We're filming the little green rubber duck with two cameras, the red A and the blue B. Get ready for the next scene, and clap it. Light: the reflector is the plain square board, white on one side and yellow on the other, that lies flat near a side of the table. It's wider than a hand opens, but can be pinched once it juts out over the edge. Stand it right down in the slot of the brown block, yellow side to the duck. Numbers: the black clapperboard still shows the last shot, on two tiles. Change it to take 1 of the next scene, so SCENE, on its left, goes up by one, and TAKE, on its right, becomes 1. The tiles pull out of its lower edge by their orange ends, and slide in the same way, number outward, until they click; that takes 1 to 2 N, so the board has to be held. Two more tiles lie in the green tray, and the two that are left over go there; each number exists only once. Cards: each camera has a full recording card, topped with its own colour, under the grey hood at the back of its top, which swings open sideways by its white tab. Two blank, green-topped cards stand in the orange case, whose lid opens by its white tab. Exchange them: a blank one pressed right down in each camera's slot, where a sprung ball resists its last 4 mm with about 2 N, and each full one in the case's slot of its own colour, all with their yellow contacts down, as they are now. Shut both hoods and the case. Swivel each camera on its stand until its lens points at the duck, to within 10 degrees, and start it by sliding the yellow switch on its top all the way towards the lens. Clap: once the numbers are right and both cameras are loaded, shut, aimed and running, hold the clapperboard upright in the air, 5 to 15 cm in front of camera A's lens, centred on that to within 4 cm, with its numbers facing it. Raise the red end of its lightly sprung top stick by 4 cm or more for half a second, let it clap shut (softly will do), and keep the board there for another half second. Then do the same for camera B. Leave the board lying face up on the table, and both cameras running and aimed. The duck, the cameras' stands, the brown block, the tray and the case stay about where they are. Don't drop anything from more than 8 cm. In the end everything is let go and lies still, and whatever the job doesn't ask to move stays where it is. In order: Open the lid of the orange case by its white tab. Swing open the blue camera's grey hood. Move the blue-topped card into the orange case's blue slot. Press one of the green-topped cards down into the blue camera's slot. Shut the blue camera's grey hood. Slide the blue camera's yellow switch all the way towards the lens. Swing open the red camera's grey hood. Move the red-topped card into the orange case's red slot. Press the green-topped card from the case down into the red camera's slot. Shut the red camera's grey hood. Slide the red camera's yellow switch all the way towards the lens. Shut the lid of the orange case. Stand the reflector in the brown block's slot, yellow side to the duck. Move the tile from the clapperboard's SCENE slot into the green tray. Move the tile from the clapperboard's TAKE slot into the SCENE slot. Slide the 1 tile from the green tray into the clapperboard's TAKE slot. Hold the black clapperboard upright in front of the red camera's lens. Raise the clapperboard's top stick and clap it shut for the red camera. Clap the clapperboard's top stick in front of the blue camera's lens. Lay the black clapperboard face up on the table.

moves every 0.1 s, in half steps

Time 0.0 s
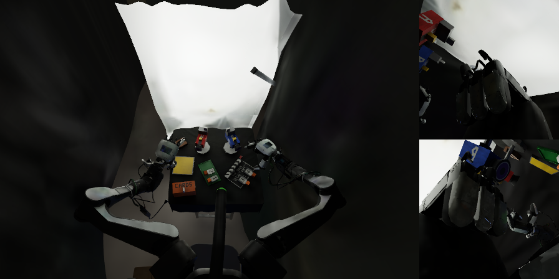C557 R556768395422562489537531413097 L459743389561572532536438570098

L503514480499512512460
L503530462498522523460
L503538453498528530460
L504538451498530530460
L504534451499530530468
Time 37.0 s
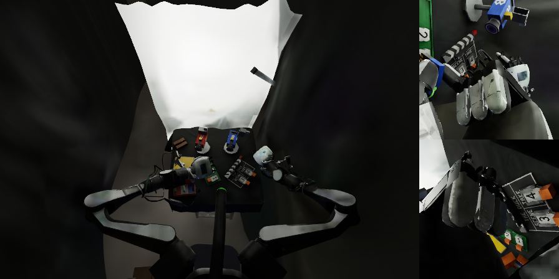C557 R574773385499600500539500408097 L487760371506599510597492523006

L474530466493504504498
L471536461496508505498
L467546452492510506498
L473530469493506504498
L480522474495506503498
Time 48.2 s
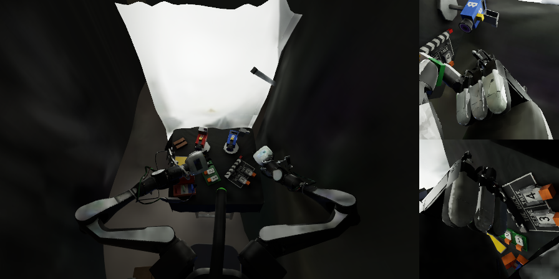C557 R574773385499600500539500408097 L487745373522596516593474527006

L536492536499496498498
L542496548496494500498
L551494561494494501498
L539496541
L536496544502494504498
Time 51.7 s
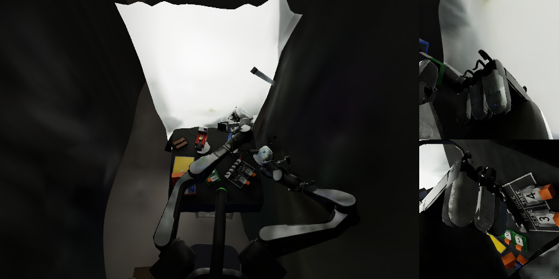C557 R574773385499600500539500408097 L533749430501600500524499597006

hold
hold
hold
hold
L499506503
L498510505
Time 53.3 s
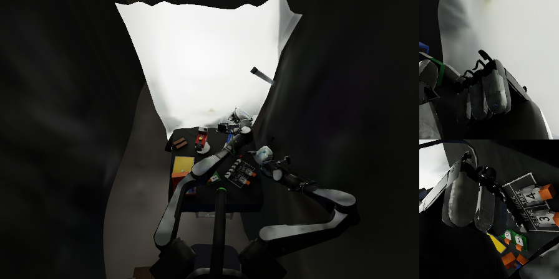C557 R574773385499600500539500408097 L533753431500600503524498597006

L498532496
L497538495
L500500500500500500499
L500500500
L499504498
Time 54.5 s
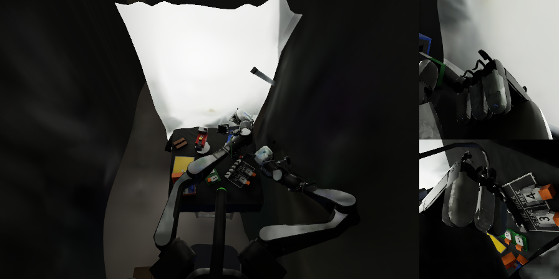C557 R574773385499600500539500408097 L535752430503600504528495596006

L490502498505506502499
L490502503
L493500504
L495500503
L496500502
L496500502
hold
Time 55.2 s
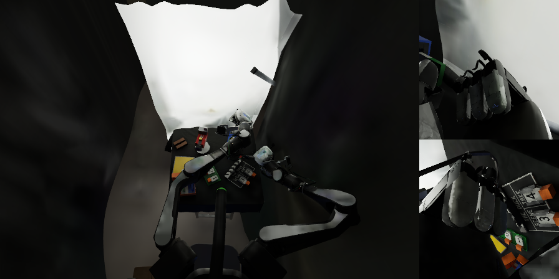C557 R574773385499600500539500408097 L534753430503600506530493595006

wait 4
L498500501
L499500503
L497500504
L499502503
L500504500
L500506500
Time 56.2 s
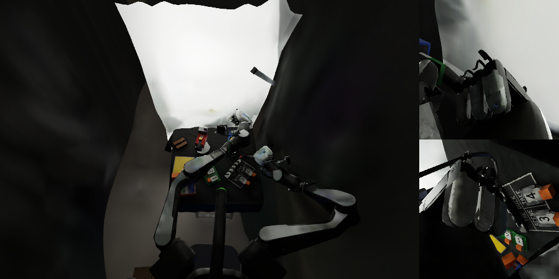C557 R574773385499600500539500408097 L533753430502600506530493595006

L500506500
L500504500
hold
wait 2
L502508499
L500512500
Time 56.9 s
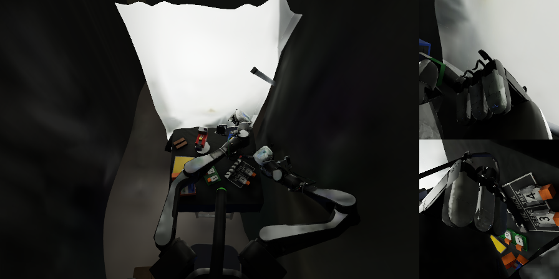C557 R574773385499600500539500408097 L533754430503600507530493595006

L499514498
L497514499
L497518499
L497518499
L497520499
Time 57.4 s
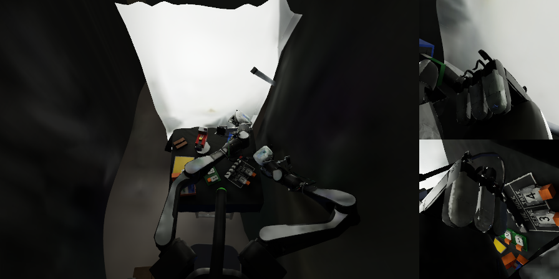C557 R574773385499600500539500408097 L533756430502600507530493595006

L499522498
L499520498
L499520498
L497522499
L499524498
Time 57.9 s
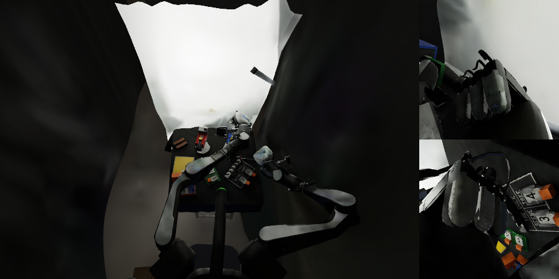C557 R574773385499600500539500408097 L533758431502600508530492595006

L499522498
L498518496
L499512498
L499512498
L499512498
L499512498
L498512496
L500500500
hold
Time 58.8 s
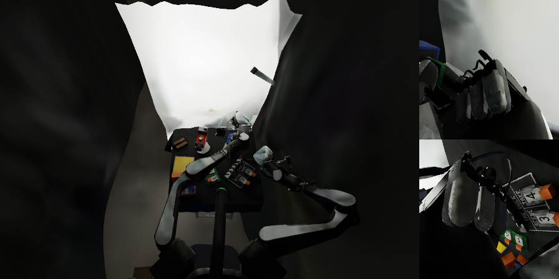C557 R574773385499600500539500408097 L533759431502600508530492595006

hold
hold
hold
L500502500502500499521
L500502500502500499521
L500500500501500502514
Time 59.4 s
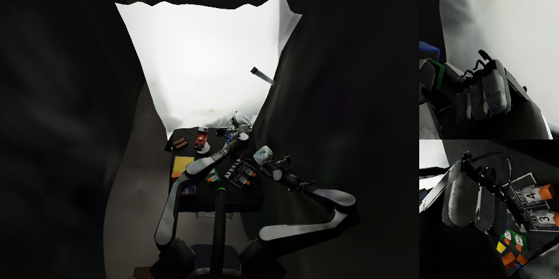C557 R574773385499600500539500408097 L533760431502600507530492595012

L498498501501500502509
L502494499502500499507
L502494499502498499506
L500494500500498500506
L501496502500500500505
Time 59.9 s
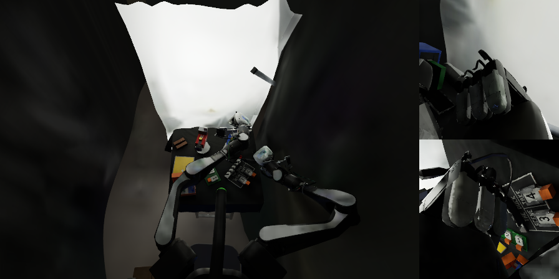C557 R574773385499600500539500408097 L533760431502600507530492595016

L504466500499502498505
L506434499497502495505
L524412494492506479505
L538404494486512469505
L550436488483514466500
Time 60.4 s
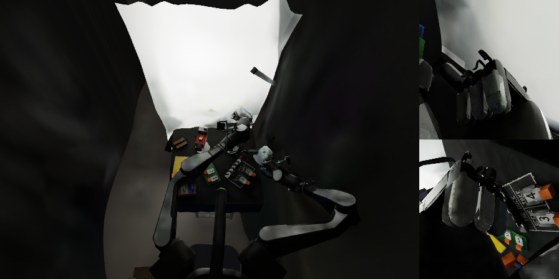C557 R574773385499600500539500408097 L538745429514599500534495594016

L555470485484512468500
L551488485486510476500
L540506486489508483500
L533512490493506486500
L528514493495506489500
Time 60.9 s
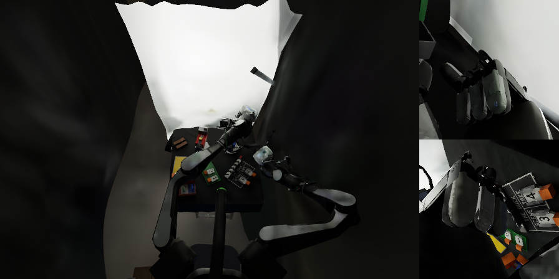C557 R574773385499600500539500408097 L547743427530595489540498591016

L522514495495504489500
L518514495495504491500
L513512495496504493500
L513510495497504495500
L514510497497504495500
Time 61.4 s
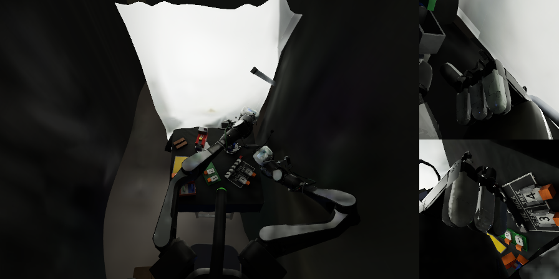C557 R574773385499600500539500408097 L550746426536592485543499590016

L513510498497502495500
L510506497
L505502497
L504500498
hold
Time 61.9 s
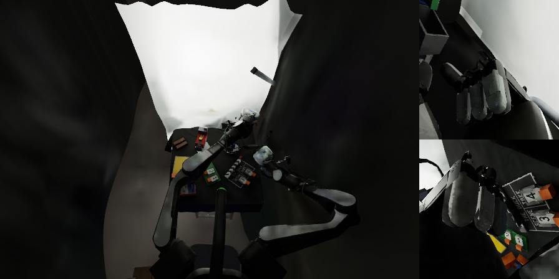C557 R574773385499600500539500408097 L551747425537591483543499590016

L505510497500506500508
L511520495500508500508
L511526495497508499507
L506520495498506501506
L505514497499502498506
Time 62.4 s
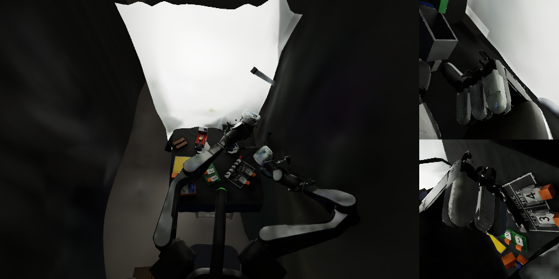C557 R574773385499600500539500408097 L553752424536591481548500588019

L504510500501500497505
L502514499500500500505
L498518501501502502505
L500516500500502500505
L502510499500500500505
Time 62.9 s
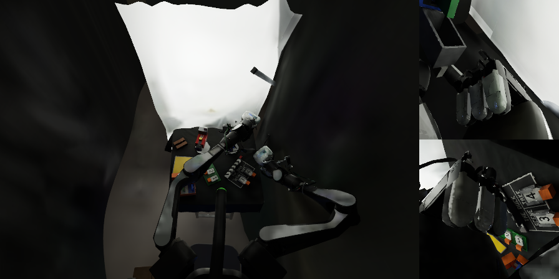C557 R574773385499600500539500408097 L553755424537591480548500588020

hold
hold
hold
hold
L503500501500500500485
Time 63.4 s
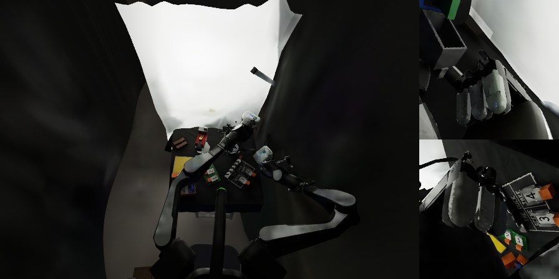C557 R574773385499600500539500408097 L553755424536591480548500588020

L502500499500500500485
L500498500500500500491
hold
hold
hold
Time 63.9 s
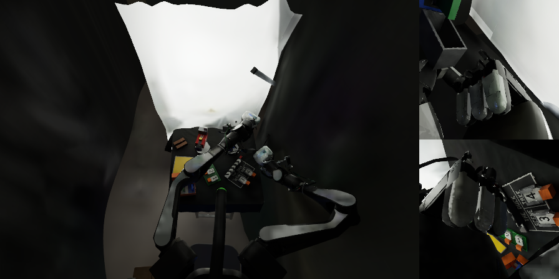C557 R574773385499600500539500408097 L553755424537591480547500588009

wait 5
L487486505504500503500
L472470507505500504500
L456466511505500506500
L445464519504496507500
L437478521505496509500
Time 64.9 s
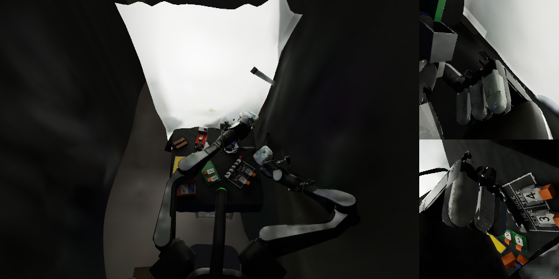C557 R574773385499600500539500408097 L549750424534592482550499587009

L433484523505496511500
L426494526506496512500
L424502527505494513500
L427506528505492513500
L440508524504492512500
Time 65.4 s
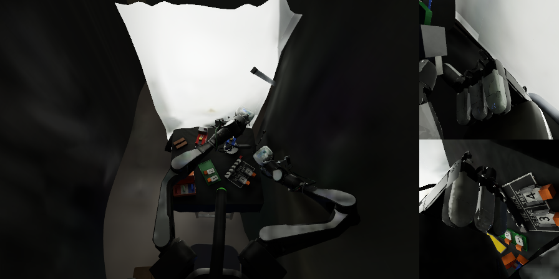C557 R574773385499600500539500408097 L542746427532594485551497586009

L443516520502492513500
L445520519502494513500
L447522516501494511500
L449526515501494511500
L451528514499494512500
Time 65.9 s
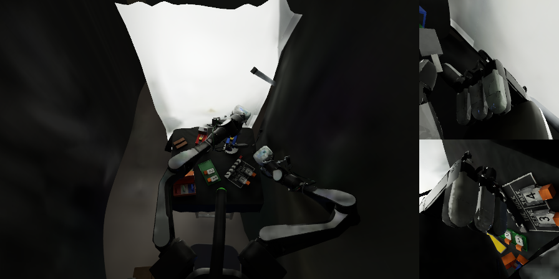C557 R574773385499600500539500408097 L538746429529595487551496586009

L454530512499494512500
L457530508498494510500
L462530506497494508500
L471528504497494508500
L478526500496496506500
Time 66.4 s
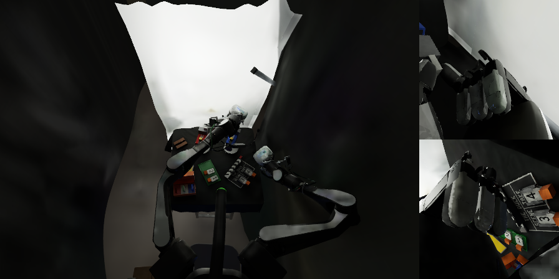C557 R574773385499600500539500408097 L533747431527596489549496587009

L484524499496496506500
L486520498
L490518498
L499510498
L504498498
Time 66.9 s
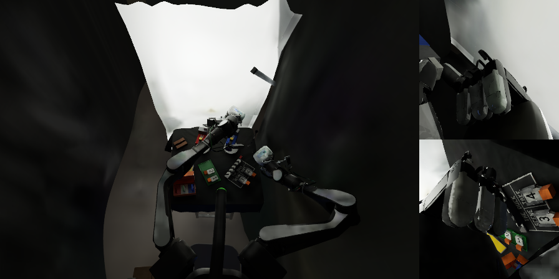C557 R574773385499600500539500408097 L530751431523597489548499588009

L504498498
L504498498
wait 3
L502498499499500498519
L502498499499500498519
L502498499500502500514
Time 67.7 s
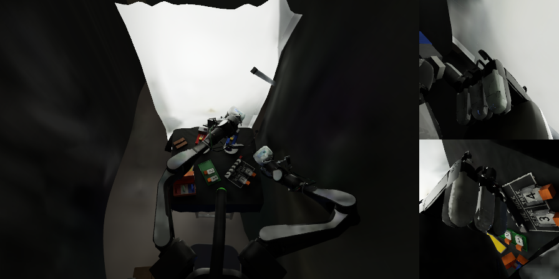C557 R574773385499600500539500408097 L530751431524596488547500588015

L499496503503502501509
L497498504502500499507
L497498504502500499506
L498498501500500500505
L498500501500500500505
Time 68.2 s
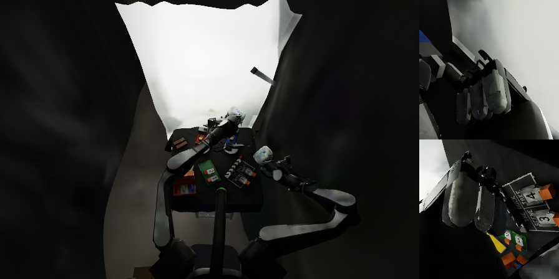C557 R574773385499600500539500408097 L531751431524596488548499588019

L498472501502500499505
L498444501503502501505
L498448496511514499505
L502464495519526497505
L495492491523532497500
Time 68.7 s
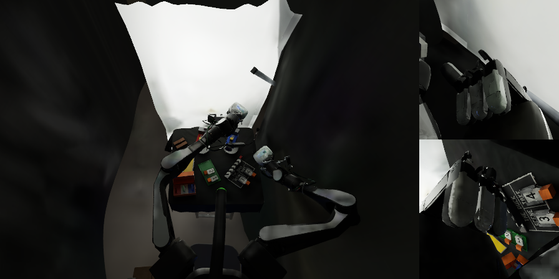C557 R574773385499600500539500408097 L532741430524597494558491581019

L488512490522532500500
L487514491523532502500
L488508490522532500500
L492506488524534499500
L494508488522534500500
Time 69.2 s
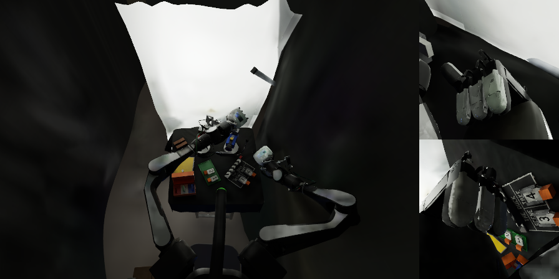C557 R574773385499600500539500408097 L531744427524597506578477558019

L492510488522534504500
L492508488520534503500
L494508488519536506500
L487508493526538511500
L491510491521536510500
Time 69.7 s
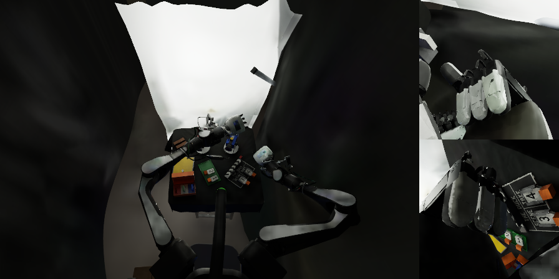C557 R574773385499600500539500408097 L531745423524596517592473527019

L494510488516536510500
L493510490515536512500
L492510488515536512500
L493510490514534515500
L494510488511534517500
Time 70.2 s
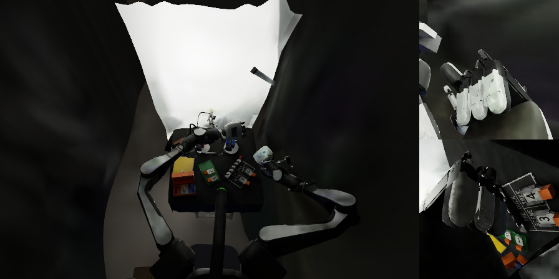C557 R574773385499600500539500408097 L531747420521595521598479498019

L495508489509534518500
L501508488509536518500
L505500493506524512500
L504502491505522513500
L504504489505528518500
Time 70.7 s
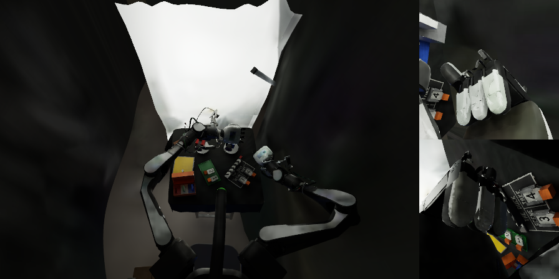C557 R574773385499600500539500408097 L529750417511597523596495472019

L503502492505520513500
L505498497503508505500
L504498498
hold
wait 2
L500512504499500498507
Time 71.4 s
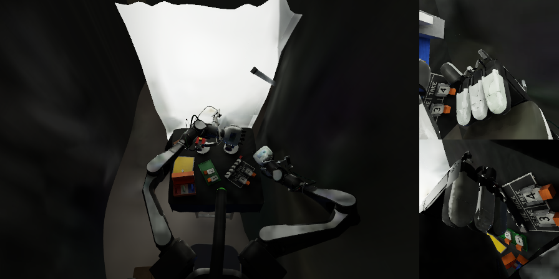C557 R574773385499600500539500408097 L529750417509597524594500466020

L498524510499502498507
L497520508499500498506
L496526502498500501506
L500524500500500500505
L500524500500500500505
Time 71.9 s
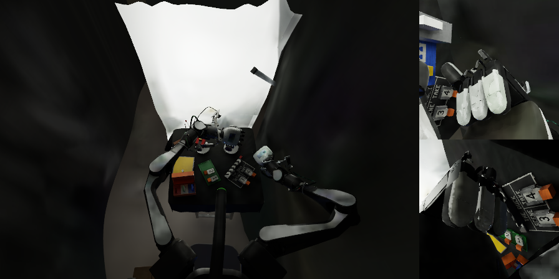C557 R574773385499600500539500408097 L529754418510596525594499465022

L499518498498500501505
L500516500498500501505
L500516500500500500505
L499520498
L499522498
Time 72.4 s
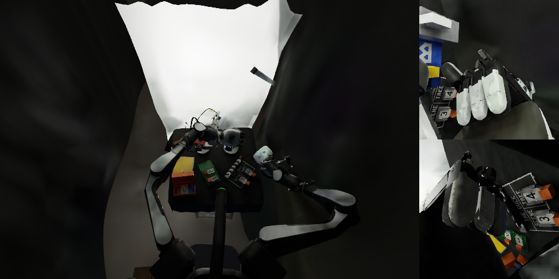C557 R574773385499600500539500408097 L529757418510596525594499465022

L500514500
L500508500
hold
hold
L500504500
L500504500
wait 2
